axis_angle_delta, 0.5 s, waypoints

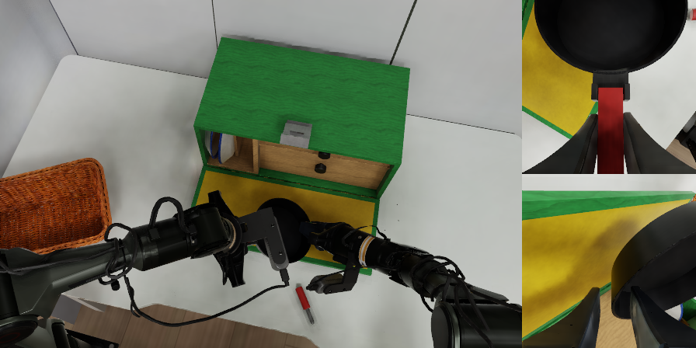R 324 -88 93, 33 77 -55, -34 64 69, 24. L 250 49 166, 25 -8 -96, -87 -45 -19, 18. Camera 12 -48 990, 42 8 -91, 20 -98 0

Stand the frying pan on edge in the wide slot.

right position: 0.1 -0.1 -0.1; rotation: -0.59 -0.39 -0.71 0.8; gripper: 0.0
left position: 0.0 0.0 0.0; rotation: 0.90 -0.05 0.43 0.1; gripper: 0.0
